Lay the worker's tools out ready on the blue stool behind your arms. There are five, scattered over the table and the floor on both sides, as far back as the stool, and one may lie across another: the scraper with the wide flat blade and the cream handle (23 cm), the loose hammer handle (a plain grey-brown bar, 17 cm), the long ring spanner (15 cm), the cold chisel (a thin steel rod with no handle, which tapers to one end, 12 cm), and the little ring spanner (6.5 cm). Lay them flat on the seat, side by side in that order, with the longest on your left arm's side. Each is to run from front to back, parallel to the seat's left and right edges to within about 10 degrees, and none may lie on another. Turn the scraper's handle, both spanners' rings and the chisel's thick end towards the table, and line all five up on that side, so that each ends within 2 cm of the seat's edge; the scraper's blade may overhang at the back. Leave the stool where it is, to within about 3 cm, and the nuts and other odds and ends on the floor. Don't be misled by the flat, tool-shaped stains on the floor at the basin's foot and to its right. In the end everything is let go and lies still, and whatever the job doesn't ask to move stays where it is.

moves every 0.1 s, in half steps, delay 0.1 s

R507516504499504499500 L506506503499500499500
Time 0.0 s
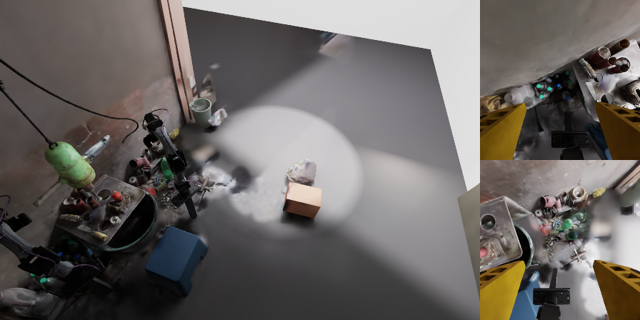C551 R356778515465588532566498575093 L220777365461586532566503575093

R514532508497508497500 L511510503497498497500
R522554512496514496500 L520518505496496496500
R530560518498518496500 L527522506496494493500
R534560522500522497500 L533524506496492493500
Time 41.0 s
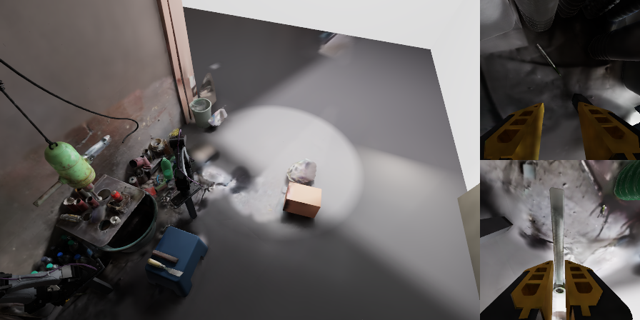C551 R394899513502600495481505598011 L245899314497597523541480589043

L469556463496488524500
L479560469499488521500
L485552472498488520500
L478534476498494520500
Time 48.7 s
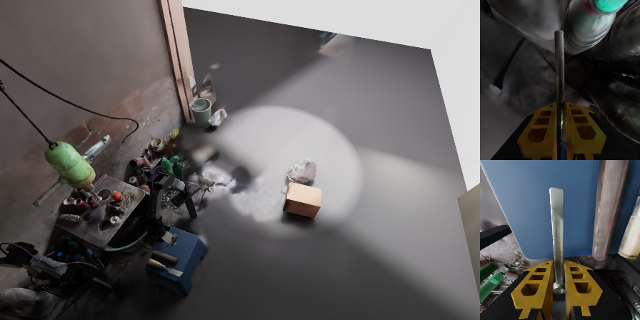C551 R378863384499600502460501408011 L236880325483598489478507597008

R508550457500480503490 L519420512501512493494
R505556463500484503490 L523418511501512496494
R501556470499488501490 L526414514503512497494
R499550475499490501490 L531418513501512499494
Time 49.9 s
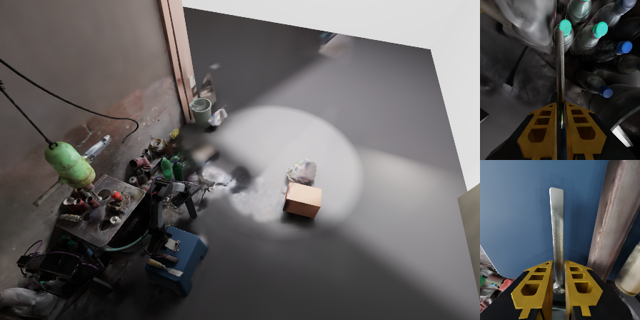C551 R379875379498600500467500406011 L241853330479598495488503599008

R503526494 L499464504500502506494
R503526494 L496464504500502508494
R501526496 L493464504502502510494
R501526496 L493468504500502508494
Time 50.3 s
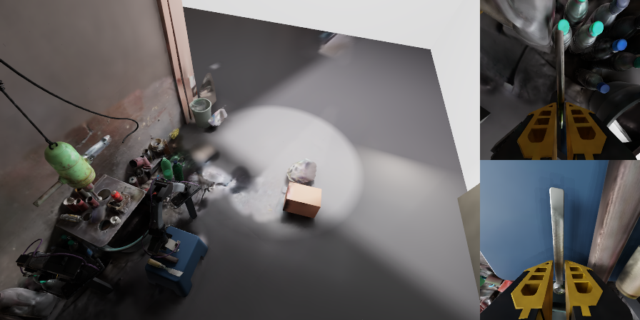C551 R379876379498600500467500405011 L242851330479598496489502599008

R503524497 L492472503500500508494
R503522497 L492476503500500508494
R503522497 L490480502500500508494
R503522497 L489480503500500508494
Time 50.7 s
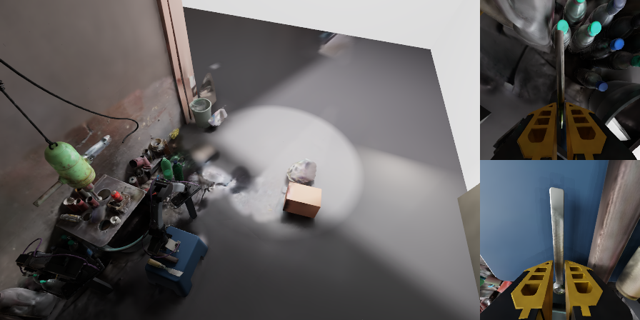C551 R379876379498600500468500405011 L243850330480598496489502599008

R501518496 L487480502499500510494
R500508492 L487480502499500510494
R498500490 L487482502500498508494
R498500496 L492490500
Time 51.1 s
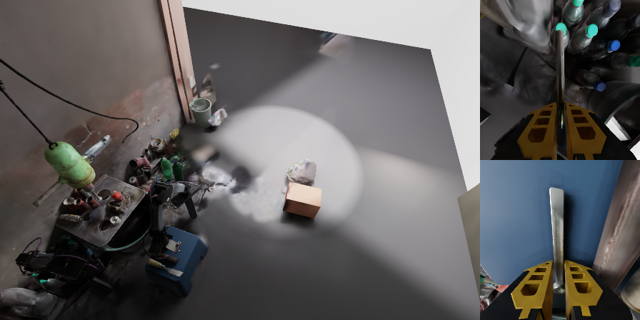C551 R379879378498600502469501405011 L242848331478597497490501599008

L497496500
hold
hold
hold
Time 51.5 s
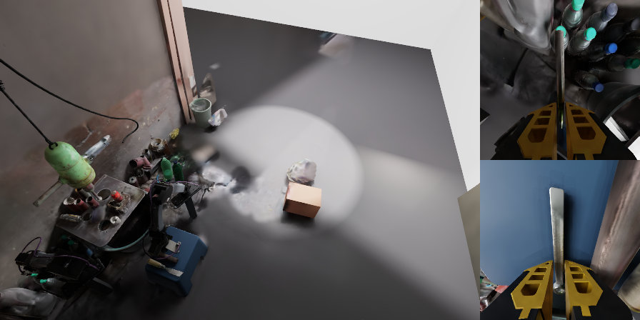C551 R379879378498600501469501405011 L242847331477597497489501599008

hold
R500500503500502500520 L500500503
R500500503500502500520 L502498507
R501500501500502500516 L504498510499502501494
L506498511
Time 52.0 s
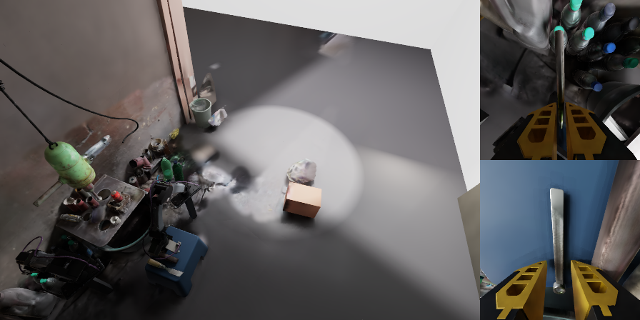C551 R379879378498600501469501405029 L242847332477597498490500599008

R497474489493502502500 L507498513499500501494
R494448475486502503500 L510500512
R488420475482508505500 L510500512497498500494
R484392476479516505500 L510500512
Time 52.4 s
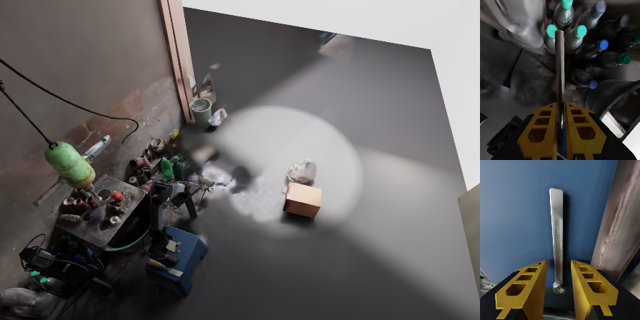C551 R379877377497600499469498405029 L244847336476597500493499600008

R484394485482518505500 L507500507
R481414515492532503500 L507498507497496500494
R475436540500544500500 L509496511
R470446557503556497500 L509496517497500500494
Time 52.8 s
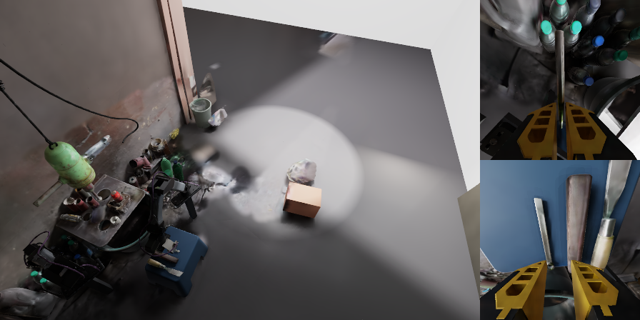C551 R377864374494599490460489409029 L245847339477597500494499600008

R466448564503562497500 L510496518
R469454570506564497505 L510496515496498502494
R473456569506564497505 L510498515
R475460570504564496500 L510498515496496502494
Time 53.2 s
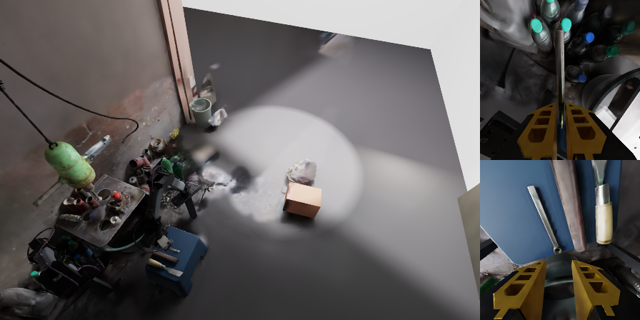C551 R372859379493599492439489421033 L247846344476597502498497600008

R473460571503564497500 L509498514496494502494
R472460570503564497500 L509498514496494502494
R475460567503564497500 L509500514496494502494
R475462567503564497500 L510500515494496500494
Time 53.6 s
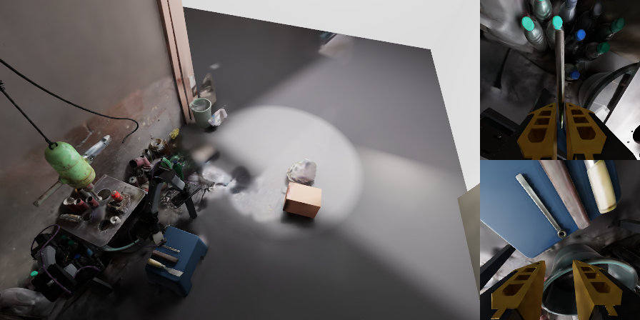C551 R367854388492600495417491445034 L249845349475597505500495600008

R478464570503564497500 L510502512494496500494
R478464570503564497505 L510500512494496500494
R478464570503564497505 L510500512494496503494
R479466568503564497500 L509500514494496503494
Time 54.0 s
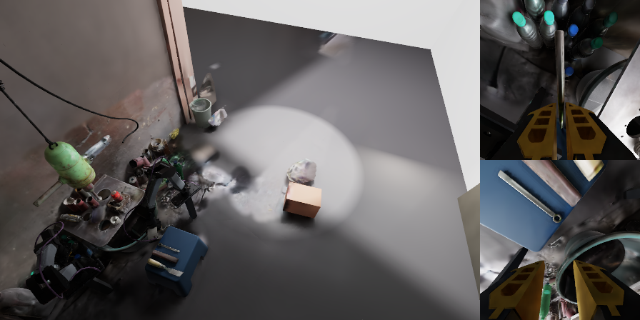C551 R363850394492600497406492468037 L252844353476597506501494600008

R480466570503564497500 L509500514494496503494
R482468571503564497500 L507500513493494502494
R483466570503562497500 L509500514494494503494
R483466570503562497500 L509500514494494503494
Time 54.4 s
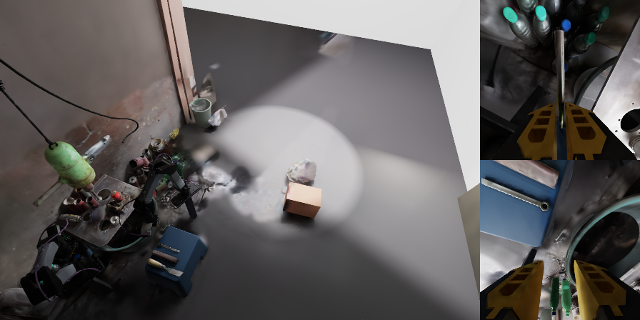C551 R358846401492600499400492498038 L255844357477597507503494600008

R485468568501562496500 L510500512494494503494
R485468568501562496505 L507500513494494506494
R485468565500562497505 L507498513494496506494
R486466564500562497500 L507500513494496506494
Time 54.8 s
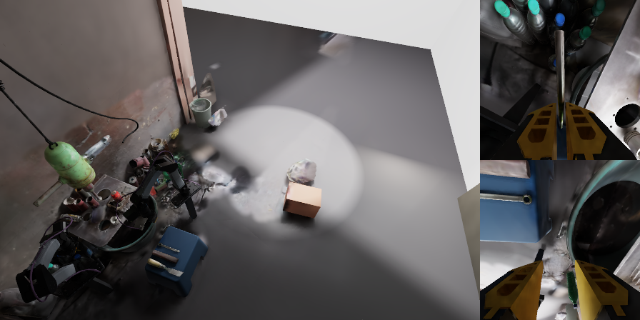C551 R353843409494600502404493527042 L258843361477597507504494600008

R486464561500562497500 L507500513494496506494
R487464560499562499500 L507500513494496506494
R486462555499562499500 L507500513494496506494
R483458553497562500500 L509502514496496507494
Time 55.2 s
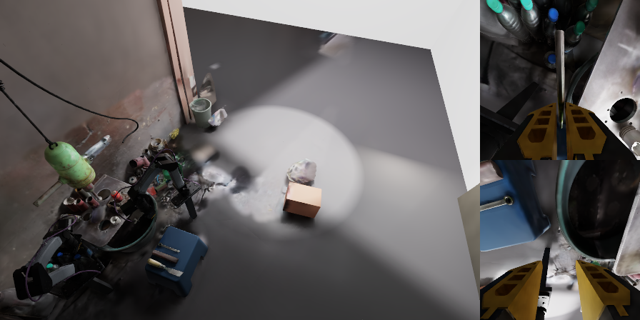C551 R350841417496600504416494553043 L261843364477597508505493600008

R481458551496562502500 L510502512496496507494
R480456550496562502500 L510504512496496507494
R480456550496562502500 L507504515496494507494
R478456549496562502500 L507504515496496507494
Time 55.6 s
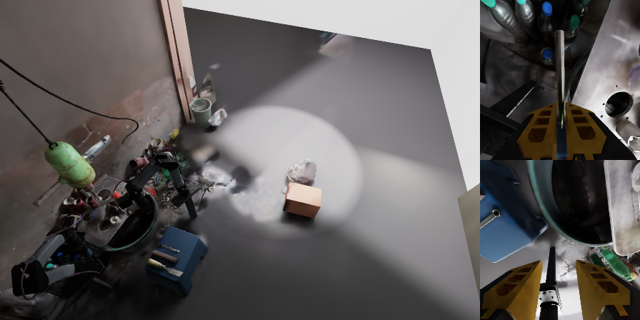C551 R346838425497600506435494576043 L265842368477597508506493600008

R481458549494562503500 L509504517497496509494
R483460547496562502500 L507504518500496508494
R483460547496560502500 L508504521500496508494
R481460546494560503500 L506504522500496508494
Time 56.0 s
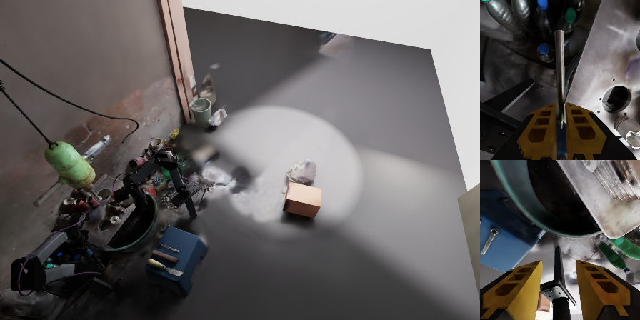C551 R340834433498600506463494593043 L269843370477597507507494600008

R483462547494562500500 L506504525500496508494
R483466547494562500500 L506502525500496508494
R481466546496562499500 L505502527500496508494
R481472543494562497500 L503502528500496508494
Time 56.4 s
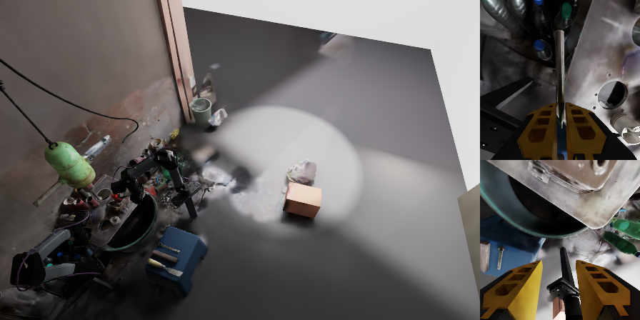C551 R335830439497600505488494599043 L272842373477597507507494600008

R483478541496562496500 L502502527500496508494
R483484541494562494500 L501502528500498508494
R483484541494562494500 L501502528500498508494
R480484539494562494500 L502502530499498510494
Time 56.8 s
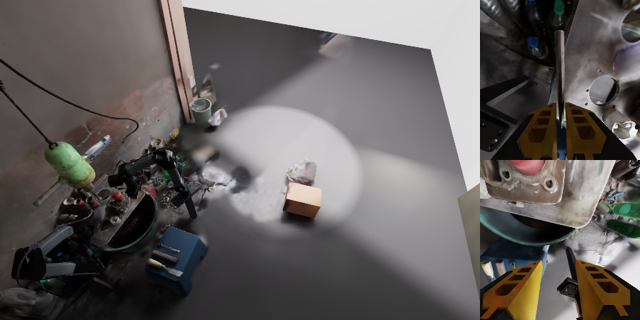C551 R330827446497600506517495598043 L275842378477597508507493600008

R478484537494562494500 L502504530497496509494
R478488534494562494500 L502506530497496509494
R478490534494562494500 L499508527497496509494
R477492533494562494500 L499514527497498509494
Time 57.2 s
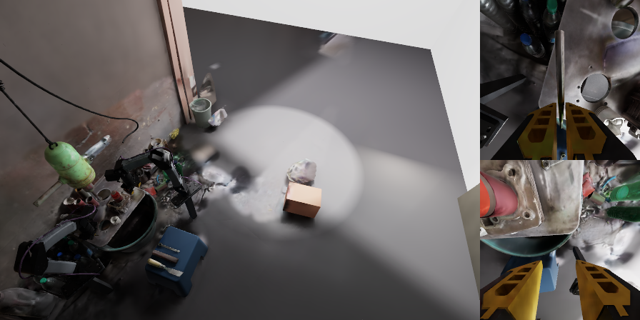C551 R324826453498600506545496589043 L277841383476597508506493600008

R474492530493562496500 L498518526497498509494
R472494529493564496500 L496526524497498509494
R472494526493564496500 L495530520499498507494
R469498526493564496500 L492534514499498507494
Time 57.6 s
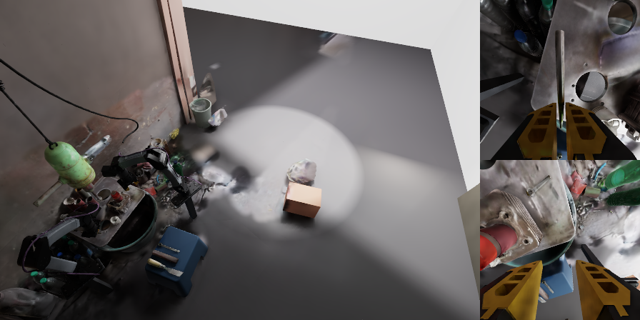C551 R317825458499600505568497573043 L279843386476597507505494600008

R468500525493564496500 L490536510500498508494
R467502523491564495500 L490538504499498507494
R464502521491564495500 L489542497497500509494
R461502518491566495500 L487544488495500509494
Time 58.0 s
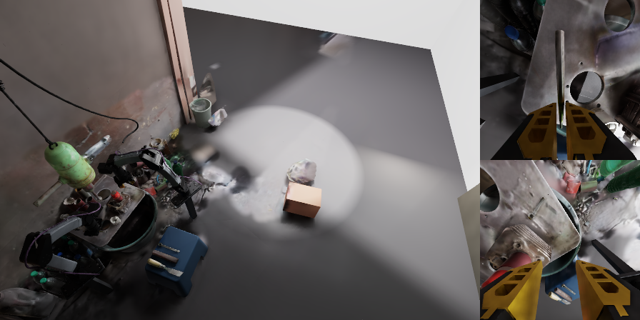C551 R307826462499600503588499548043 L279846390477597510505491600008

R462504516493566493500 L487546485492500509494
R461508515493566493500 L486542486492500509494
R462510514493566493500 L486540486495500509494
R461516512490566493500 L487536485495500509494
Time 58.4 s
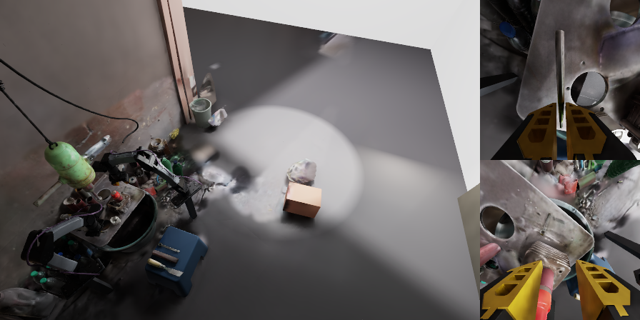C551 R297827465498600503598501521043 L279849390477597509505491600008

R462518511490564493500 L485536483492500509494
R478514509491550492500 L487530485492500509494
R489518506491542492500 L485530483492500509494
R496520504491534492500 L484528482492500509494
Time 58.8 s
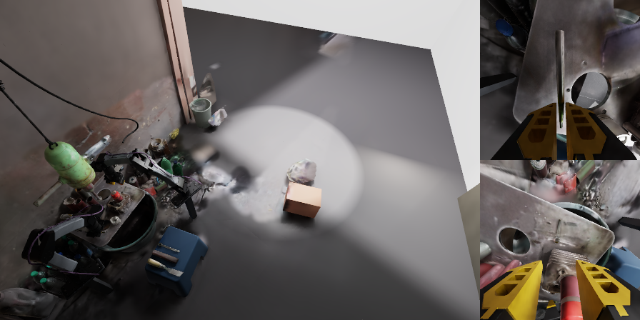C551 R289830466498600501600502497043 L280850390477597510505491599008

R494522503493530493500 L485530481492500509494
R494524506493528493500 L485530478492500509494
R496520504494524494500 L485530478492500509494
R496514504494520494500 L484528479492500509494
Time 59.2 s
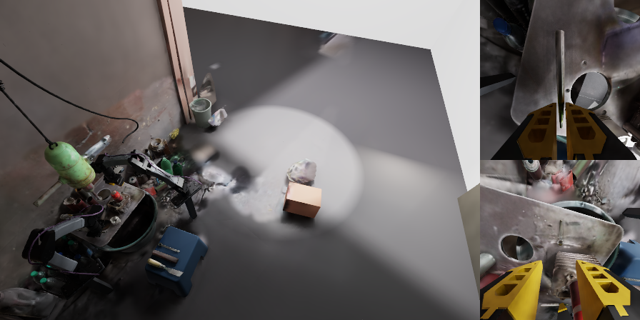C551 R287833466499600501599501487043 L280851390477597510505491599008

R499512504494516497500 L485526481492500509494
R502516504494512497500 L485526481492500509494
R504520504496510496500 L484528479490500510494
R504524504496510496500 L487524482492500509494
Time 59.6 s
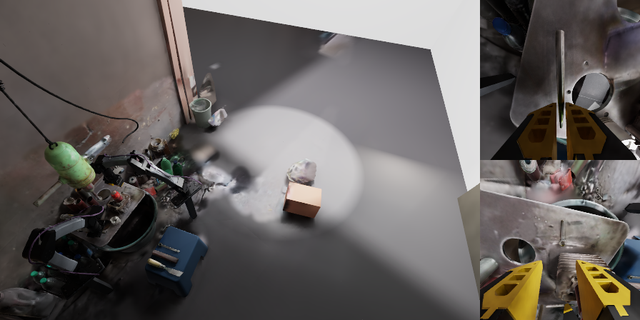C551 R286835466499600501598501482043 L279853389475597508505493600008

R504522504494508494500 L490512490494500506494
R507522504494508494500 L496502499
R509520503494506494500
R507516504494506494500
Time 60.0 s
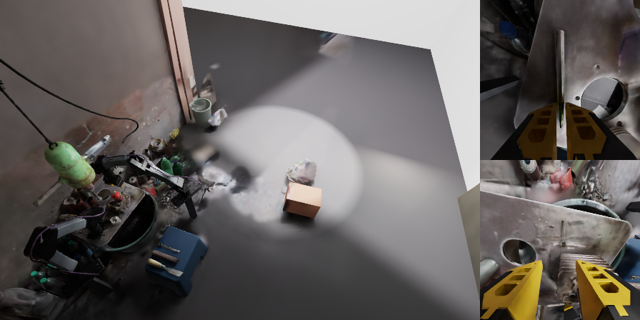C551 R286836466499600501598501482043 L278855388473596506505495600008

R509516503494506494500
R509514503494506494500
R509512503496506496500
R509510503497504497500
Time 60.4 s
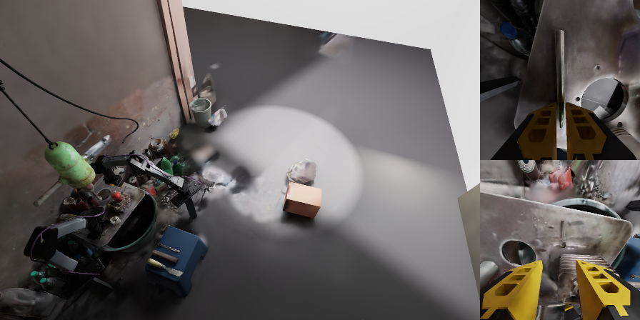C551 R286837466500600500598500480043 L278855387473596506505495600008

R506506500
hold
R496496499
R497496500
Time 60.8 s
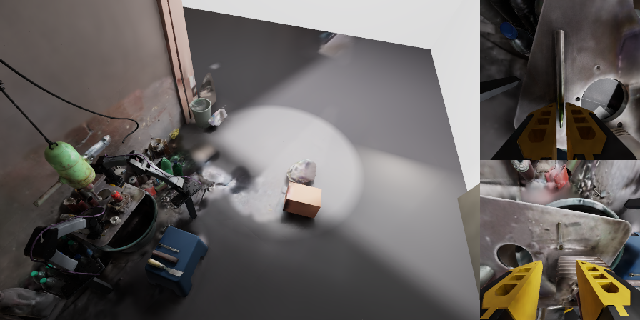C551 R287838466502600499598498479043 L278855387473596506505495600008

R497496500
R499496501
R500496500
R500496500
R500496500
hold
R500496500
R503512503500496500500 L500500500500500500529
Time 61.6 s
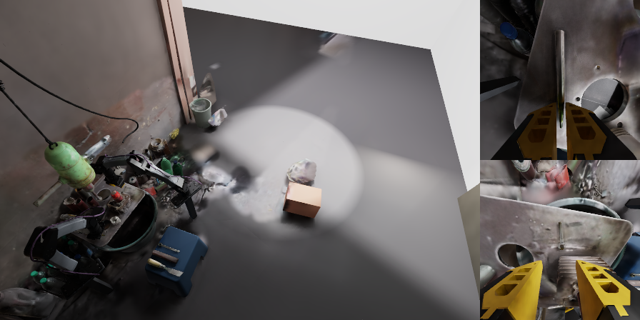C551 R287838467501600499598499479043 L278855387473596506505495600008

R503528506500490500500 L500500500500500500530
R506550508500486500500 L500500500500500500522
R500560511500484503500
R495562511500486506500 L502476510511500497500
